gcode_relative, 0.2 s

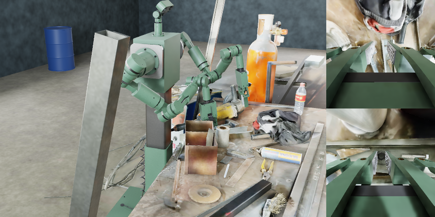R 368 49 26, 13 9 -99, -81 -56 -16, 18. L 536 220 191, 18 9 -98, 47 -88 0, 32. Base. Camera 718 -1845 892, -31 89 -34, 95 33 0

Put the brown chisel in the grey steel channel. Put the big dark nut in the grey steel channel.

T1 G91 G1 X0.0 Y0.0 Z0.0 A0.0 B0.0 C0.0 S56.9
T2 G91 G1 X0.0 Y0.0 Z0.0 A0.0 B0.0 C0.0 S31.9
